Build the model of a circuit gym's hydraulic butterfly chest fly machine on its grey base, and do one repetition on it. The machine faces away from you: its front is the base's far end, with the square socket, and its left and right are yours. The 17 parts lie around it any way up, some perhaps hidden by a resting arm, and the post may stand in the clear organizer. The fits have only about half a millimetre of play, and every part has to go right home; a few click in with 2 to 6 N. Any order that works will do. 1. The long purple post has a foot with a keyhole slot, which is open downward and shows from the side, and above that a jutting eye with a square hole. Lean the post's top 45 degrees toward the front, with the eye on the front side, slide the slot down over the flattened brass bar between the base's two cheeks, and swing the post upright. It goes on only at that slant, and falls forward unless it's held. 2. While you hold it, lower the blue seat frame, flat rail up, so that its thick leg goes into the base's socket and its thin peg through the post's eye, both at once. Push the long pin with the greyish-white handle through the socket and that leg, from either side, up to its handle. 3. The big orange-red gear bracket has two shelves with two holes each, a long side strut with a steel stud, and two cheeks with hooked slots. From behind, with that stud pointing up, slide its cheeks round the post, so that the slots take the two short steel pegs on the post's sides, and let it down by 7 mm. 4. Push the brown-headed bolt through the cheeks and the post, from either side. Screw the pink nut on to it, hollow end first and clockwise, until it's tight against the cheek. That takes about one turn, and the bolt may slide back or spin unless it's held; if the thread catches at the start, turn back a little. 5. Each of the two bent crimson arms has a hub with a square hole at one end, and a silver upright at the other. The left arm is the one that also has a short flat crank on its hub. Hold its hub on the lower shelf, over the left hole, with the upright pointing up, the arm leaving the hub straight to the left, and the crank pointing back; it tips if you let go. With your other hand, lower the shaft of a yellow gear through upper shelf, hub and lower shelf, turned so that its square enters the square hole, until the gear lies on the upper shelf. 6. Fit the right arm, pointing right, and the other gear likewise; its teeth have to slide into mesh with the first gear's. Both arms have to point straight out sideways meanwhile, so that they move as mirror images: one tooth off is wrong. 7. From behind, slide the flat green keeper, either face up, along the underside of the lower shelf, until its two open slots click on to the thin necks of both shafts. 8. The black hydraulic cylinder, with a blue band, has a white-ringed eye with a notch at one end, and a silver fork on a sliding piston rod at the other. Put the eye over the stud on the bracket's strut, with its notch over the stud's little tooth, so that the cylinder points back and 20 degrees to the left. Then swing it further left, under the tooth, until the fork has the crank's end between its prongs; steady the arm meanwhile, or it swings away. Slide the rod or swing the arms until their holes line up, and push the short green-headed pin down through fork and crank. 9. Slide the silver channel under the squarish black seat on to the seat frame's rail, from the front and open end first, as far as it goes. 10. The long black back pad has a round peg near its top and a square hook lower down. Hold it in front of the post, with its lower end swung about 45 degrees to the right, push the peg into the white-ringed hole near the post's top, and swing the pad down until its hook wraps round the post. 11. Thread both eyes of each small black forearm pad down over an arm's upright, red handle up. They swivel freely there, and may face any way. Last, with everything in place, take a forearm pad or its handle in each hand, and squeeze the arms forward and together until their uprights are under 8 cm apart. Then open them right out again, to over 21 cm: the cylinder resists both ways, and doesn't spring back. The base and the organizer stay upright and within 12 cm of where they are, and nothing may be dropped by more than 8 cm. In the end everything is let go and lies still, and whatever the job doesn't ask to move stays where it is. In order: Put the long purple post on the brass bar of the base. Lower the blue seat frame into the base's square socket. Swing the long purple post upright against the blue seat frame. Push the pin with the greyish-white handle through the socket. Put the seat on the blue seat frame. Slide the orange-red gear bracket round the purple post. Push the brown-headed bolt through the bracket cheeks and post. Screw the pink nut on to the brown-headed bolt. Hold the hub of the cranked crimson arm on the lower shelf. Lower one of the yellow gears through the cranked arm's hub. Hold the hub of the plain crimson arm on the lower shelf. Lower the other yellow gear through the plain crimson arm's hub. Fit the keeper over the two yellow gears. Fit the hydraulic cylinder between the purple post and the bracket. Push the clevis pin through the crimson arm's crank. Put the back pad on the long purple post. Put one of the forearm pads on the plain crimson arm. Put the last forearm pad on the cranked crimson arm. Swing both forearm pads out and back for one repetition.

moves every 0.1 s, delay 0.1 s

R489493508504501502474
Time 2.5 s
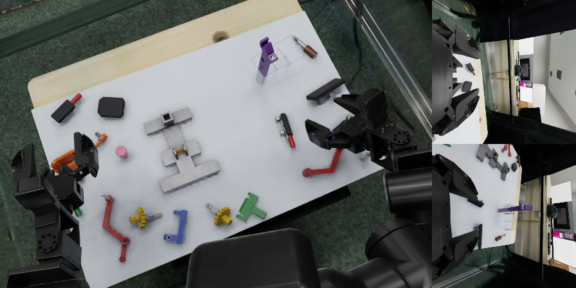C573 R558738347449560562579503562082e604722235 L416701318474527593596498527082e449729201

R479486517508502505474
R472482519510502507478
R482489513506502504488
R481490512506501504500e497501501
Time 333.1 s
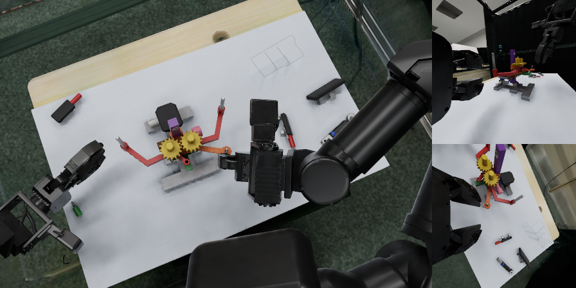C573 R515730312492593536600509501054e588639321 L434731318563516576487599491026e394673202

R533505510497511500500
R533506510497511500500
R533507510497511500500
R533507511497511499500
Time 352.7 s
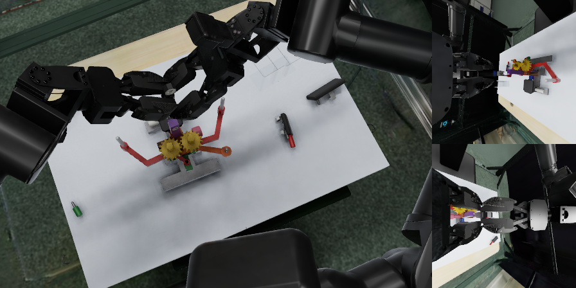C573 R472693328429561464460508591028e596650320 L477685330574562526461509592018e399652237

R500501499500500500478
R500501500500500500484
R500500499500500500484
R500500499500500500484
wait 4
L500500499500500499514
L500500499500500499511
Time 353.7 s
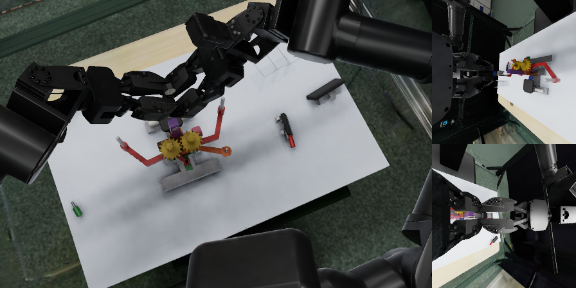C573 R472694328429561464460508591018e596650320 L477685330574562526461509592018e399652237

L500500500500500500509
hold
hold
L498500501
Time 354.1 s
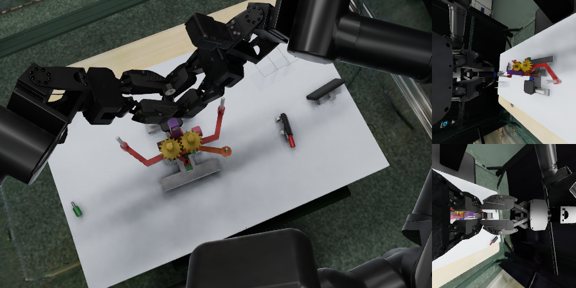C573 R472694328429561464460508591018e596650320 L477685329575561525461509592027e399652237

L498500501
L492495499
L486490497
L482487497
L482486496
L482486496
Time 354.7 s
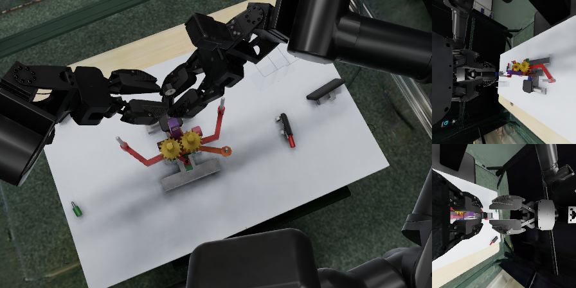C573 R472694328429561464460508591018e596650320 L473682328575561525462510592027e398651235

L482487496
L489492498
L495496500
L498499500
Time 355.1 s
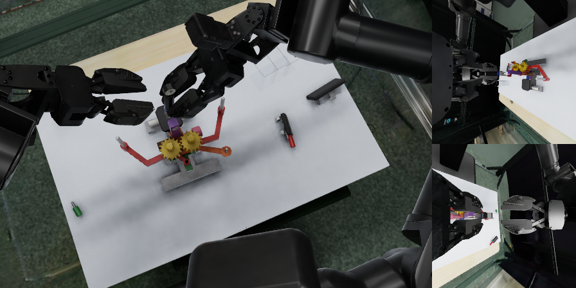C573 R472694328429561464460508591018e596650320 L467677326575561525461509592027e397649231

hold
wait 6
R506496497494501497490 L493512496501493501508
R512491494487502494490 L486525492502486502508
R509491498491503496490 L489523490500490501506
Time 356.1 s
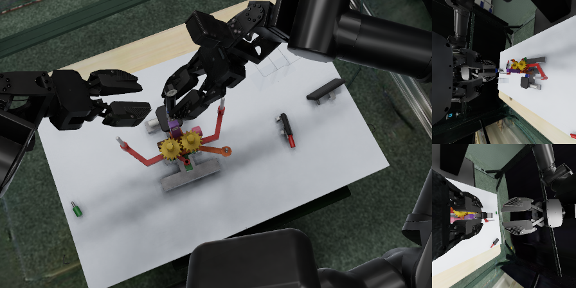C573 R474693326431560460461516591018e596650320 L464680326571562533454507588031e396650228

R509497498491503496490 L491522489500490500500
R513501494487502494490 L488526490502486500500
R510502497491502495490 L490523489500490500500
R509503495490502496490 L491523489501490500500
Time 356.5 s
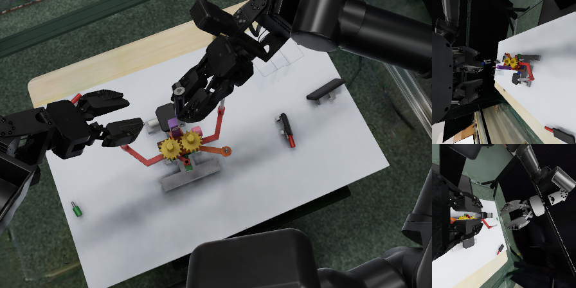C573 R479692324434558453466533588018e595648320 L459689322564562546439505579035e392654216

R512504491486502495490 L487526489503486500500
R510506495490502495490 L490523488500490499500
R510506494490502495490 L492524489500491499500
R512506489486502495490 L488528490503487499500
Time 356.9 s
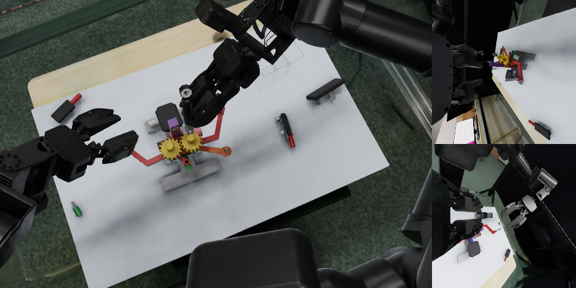C573 R483693321436554446471548583018e595649320 L454697319555560558426502567035e392657204

R510507493489502496490 L491526488501490499500
R511508493489502496490 L492526487500490498500
R512508489486502495490 L488528489503486498500
R510508493490502496490 L491526488501490499500
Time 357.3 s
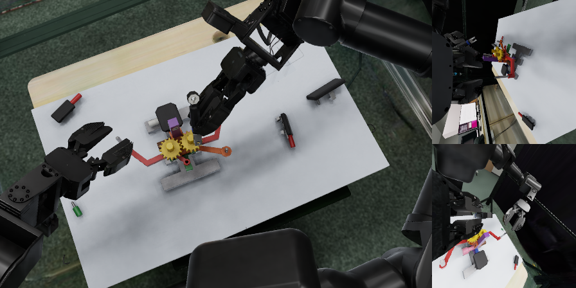C573 R487695317438548438476564573018e595650320 L448706317544556570415500553035e392659194

R510509492488502496490 L493526487501491498500
R513510487484502495490 L488526490504487498500
R515516486482503494490 L492526488500491498500
R514516487482503495490 L500516491499496498500
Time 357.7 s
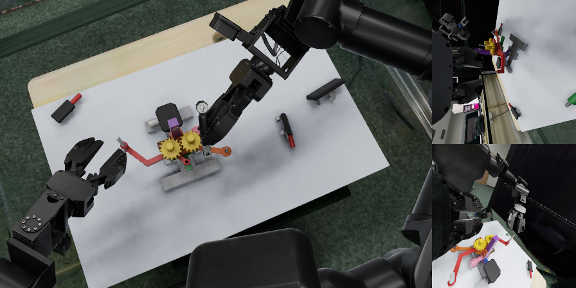C573 R491698312439538431482579559018e596653320 L443716313532552579408499538035e394659185

R514518487482503495490 L501504498
R513518487481503495490 L502503497
R513519488481502495490e502522498 L502502499
R513521489482503496490e502523497 L502502499
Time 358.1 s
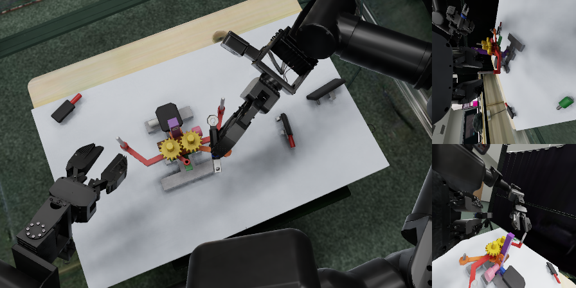C573 R497705306438523425490593537018e597659320 L442718312531552580407500536035e394659184

R511522489482503497490 L502502499
R511524491481503496490 L502501499
R509527493484503496490 L502501499
R507525495488503497490 L502501499
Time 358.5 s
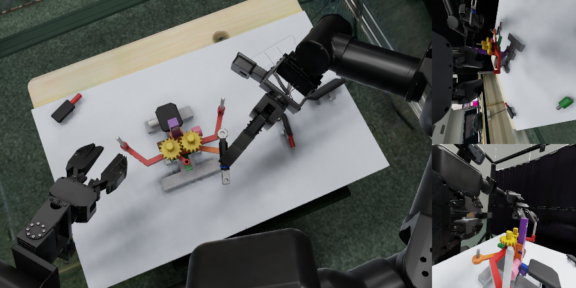C573 R501713302436506423495599512018e597668319 L442718312531552580407500536035e394659184

R505521496491502498490 L502501499
R504517497493501499490 L502501499
R503511498495501499490 L501501499
R501509499
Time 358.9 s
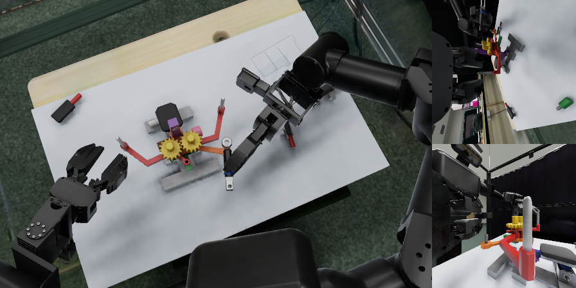C573 R503721301434498424498600500018e595673318 L443718312531552580407500536035e394659184

R500508500
R500509500
R500508500
R500507499
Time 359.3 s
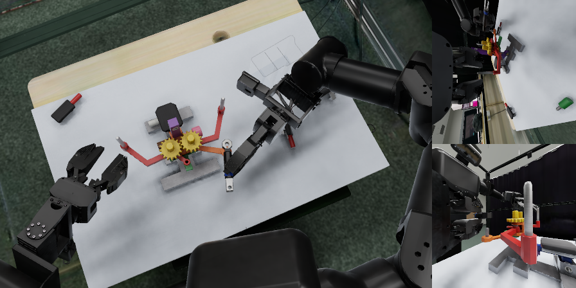C573 R503724301434498425498600498018e594675318 L443718312531552580407500536035e394659183

R501506499
R501506500
R500504500
R500503500
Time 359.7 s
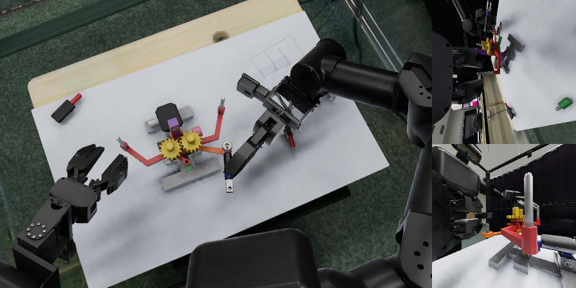C573 R503726300434498425498600498018e594676318 L443718311531552580407500536035e394659183

hold
hold
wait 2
R500504499
R500507499501500499490
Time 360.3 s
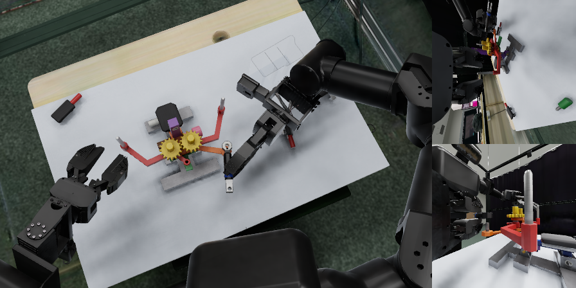C573 R503727301434498425498600498018e594676318 L443718311531552580407500536035e394659183

R501506500
R501504501
R500504500
R500505499
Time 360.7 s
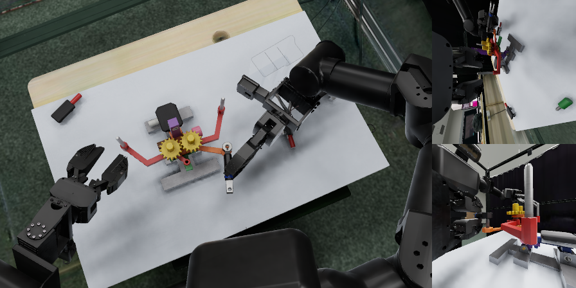C573 R503729301434499425499600499018e593677318 L443718311531552580407500536035e394659183

R500505500
R500505500
R500505500
R500503500
